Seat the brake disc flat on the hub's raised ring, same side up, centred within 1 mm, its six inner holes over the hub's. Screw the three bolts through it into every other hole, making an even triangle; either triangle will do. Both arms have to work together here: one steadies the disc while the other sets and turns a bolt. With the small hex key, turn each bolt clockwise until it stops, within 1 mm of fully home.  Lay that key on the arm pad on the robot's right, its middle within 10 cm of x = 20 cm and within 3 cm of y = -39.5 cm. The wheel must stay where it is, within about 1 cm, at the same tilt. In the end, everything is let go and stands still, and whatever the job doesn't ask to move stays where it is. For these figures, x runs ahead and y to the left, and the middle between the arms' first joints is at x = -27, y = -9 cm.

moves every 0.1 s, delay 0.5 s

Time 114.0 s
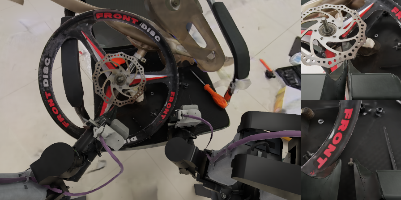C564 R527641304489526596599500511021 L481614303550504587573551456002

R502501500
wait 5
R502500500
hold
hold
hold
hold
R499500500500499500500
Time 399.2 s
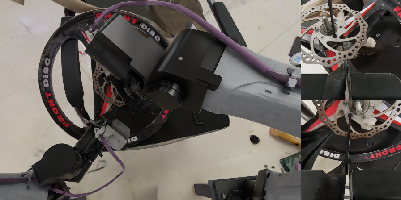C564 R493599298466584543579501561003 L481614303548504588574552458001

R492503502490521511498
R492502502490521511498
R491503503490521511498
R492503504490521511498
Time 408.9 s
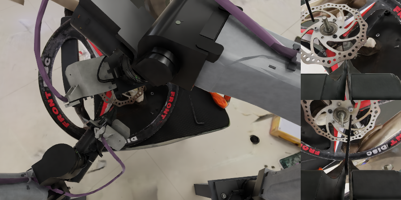C564 R495586314469584544460446574003 L481614303548504588574552458002

R495504499500492498498
R496505498498495500498
R496505497498496500498
R496506497498497501498
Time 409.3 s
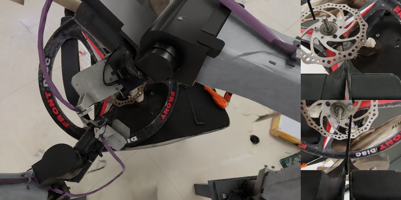C564 R496586317470584544444447563003 L481614303548504588574552458002

R497505497498498501498
R499506497
R501506497
R502505498
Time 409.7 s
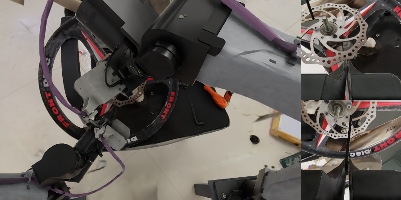C564 R495585317469584544440447559003 L481614303548504588574552458002

R502504499
R501502500
hold
hold
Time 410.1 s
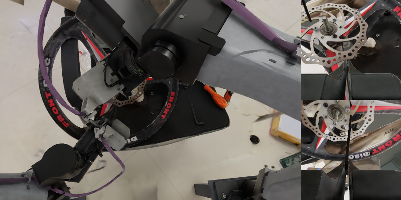C564 R494586317467584542439446558003 L481614303548504588574552458002

hold
R499501498498504502498
R498503496496508505498
R498503496496509505498
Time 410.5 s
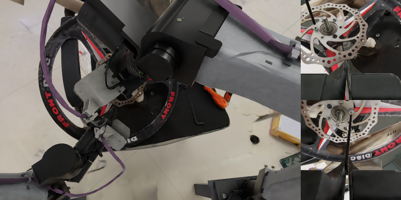C564 R494587316467585542439447559003 L481614303548504588574552458002

R497504495495512507498
R497505495494514508498
R496506494493516509498
R496507494492517509498
R496506495494512507498
R495503496497508505498
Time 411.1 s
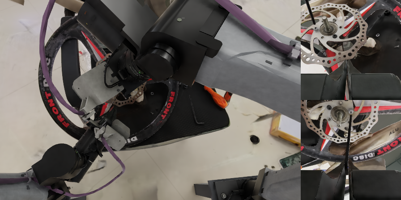C564 R494587316467585542445447564003 L481614303548504588574552458002

R496500496498504504498
R497500496499503502498
R497501496
R497500497
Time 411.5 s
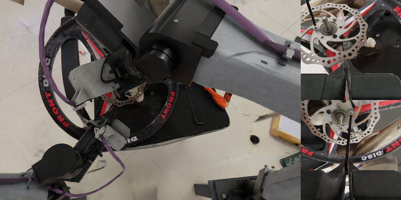C564 R494589315467585542459448574003 L481614303548504588574552458002

R498500498
R498500499
hold
R498500499
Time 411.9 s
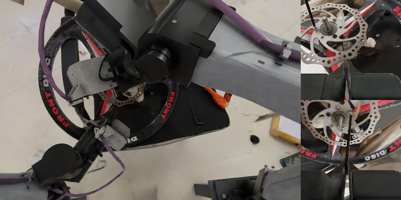C564 R494589315466584542462447576003 L481614303548504588574552458002

R498500499
R498499499
hold
hold
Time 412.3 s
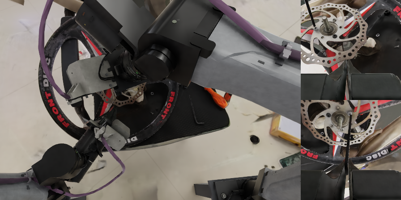C564 R494589315467584542464448577003 L481614303548504588574552458002

hold
hold
R501499502
R502499504
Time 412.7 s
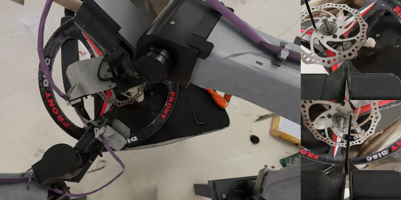C564 R494589314466585541464448577003 L481614303548504588574552458002

R502499504
R502500503
R502499502
R502499502
R502500502
R502500502
R502500502
R502500502
R502500502
R502500501
R502500501
R502500501
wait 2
